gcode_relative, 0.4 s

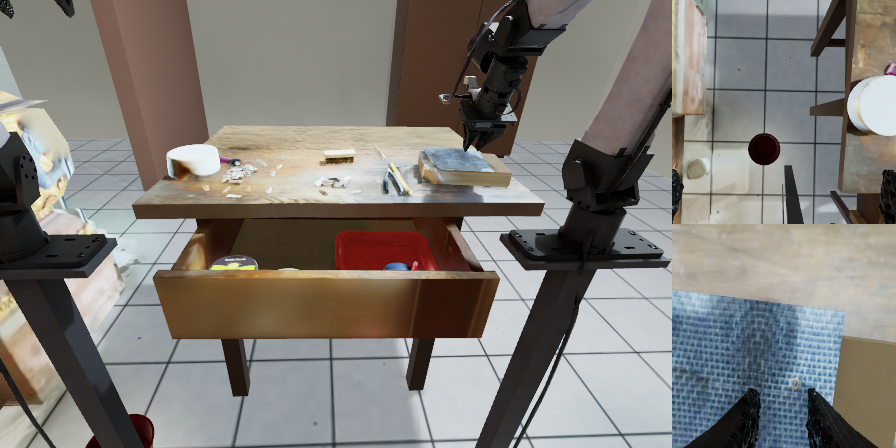R 316 -347 62, 39 0 -92, -4 -100 -2, 26. L 270 442 299, 44 -1 -90, -1 -100 1, 94. Camera -411 -3 286, 86 -6 -50, -5 -100 2

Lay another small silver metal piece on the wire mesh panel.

T1 G91 G1 X-9.9 Y34.1 Z35.8 A0.1 B-0.8 C2.4 S38.3
